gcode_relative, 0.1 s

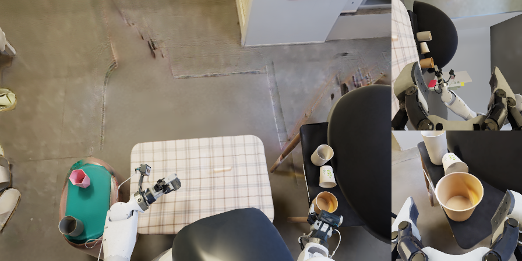R 261 -495 52, 84 -48 -24, -50 -87 0, 107. L 398 96 191, 48 -87 13, -9 9 99, 95. Camera 58 41 1375, 41 -2 -91, -7 -100 -1

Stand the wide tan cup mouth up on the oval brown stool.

T1 G91 G1 X-3.7 Y1.4 Z-6.2 A-0.7 B-0.6 C0.0 S108.7
T2 G91 G1 X0.0 Y0.0 Z0.0 A0.0 B0.0 C0.0 S95.7
